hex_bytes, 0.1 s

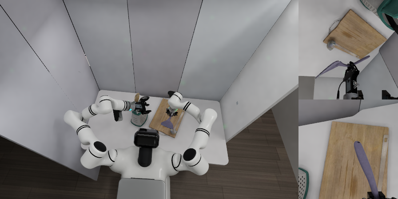R 190 1128 591, 6 98 17, 96 -1 -28, 12. L 7 933 538, 68 66 31, -28 -15 95, 39. Camera 1324, 1 84 55, 100 -2 0

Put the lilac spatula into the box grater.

7C982777181377A7CFFFF7747788098507EC8B558D
